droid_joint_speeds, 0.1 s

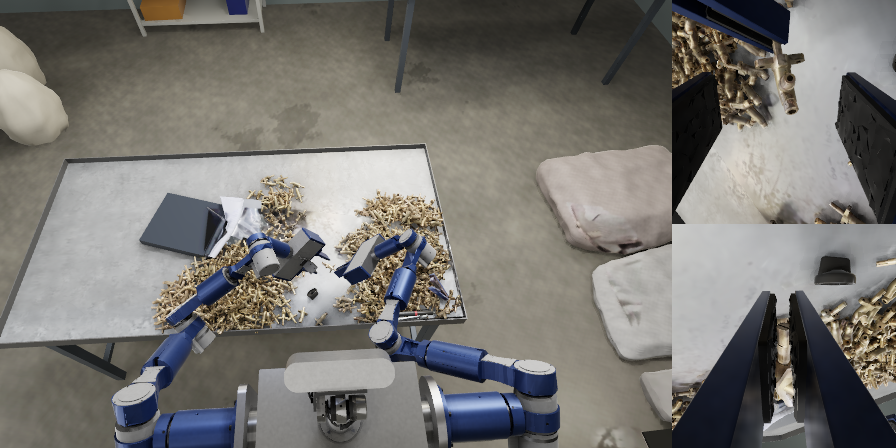R joints -55 139 139 -86 -23 95 97, 481 -30 100, 9 59 -80, -85 47 26, 5. L joints -133 -90 145 -97 -38 87 80, 482 34 166, 21 -48 -85, -47 71 -52, 50. Camera -92 12 1286, 54 -3 -84, -6 -100 0

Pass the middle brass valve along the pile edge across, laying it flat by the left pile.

[-0.16, -0.10, 0.06, -0.03, 0.44, 0.11, 0.40, 1.00, 0.00, 0.00, -0.01, 0.00, 0.00, 0.00, 0.00, 0.42]
